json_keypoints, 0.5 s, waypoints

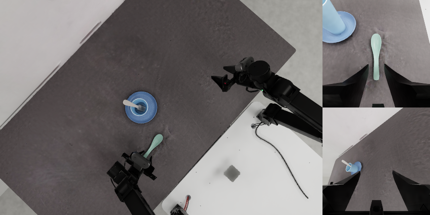R 300 -251 185, 75 24 -61, -15 -85 -51, 86. L 287 206 46, 6 -57 -82, -100 -10 -1, 40. Camera 340 51 1092, 4 -5 -100, -73 -68 0
{"right": {"points": [209.8, -279.4, 259.0, 308.2, -205.8, 212.6, 292.4, -296.1, 158.4]}, "left": {"points": [279.6, 274.8, 144.0, 257.2, 203.4, 45.5, 317.1, 209.2, 46.0]}}

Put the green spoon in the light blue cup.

{"right": {"points": [207.5, -280.2, 262.3, 307.1, -207.2, 216.8, 291.6, -299.0, 162.9]}, "left": {"points": [279.6, 274.9, 143.8, 257.7, 203.5, 45.4, 316.4, 209.3, 45.8]}}
